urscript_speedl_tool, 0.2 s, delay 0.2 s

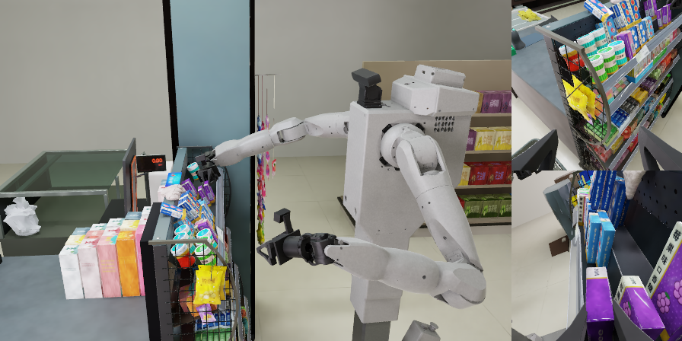R -218 750 1878, 4 22 -98, -94 33 4, 17. L 35 646 1141, -66 34 67, 71 -1 71, 65. Base. Camera 846, 0 34 94, 100 0 0

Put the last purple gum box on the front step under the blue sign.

speedl(in_tool([0.000, 0.002, -0.004, 0.00, 0.00, 0.00]), a=5) # right
rq_move(250) # right
speedl(in_tool([0.000, 0.000, 0.000, 0.00, 0.00, 0.00]), a=5) # left
rq_move(68) # left
set_base([0.000, 0.000, 0.00])
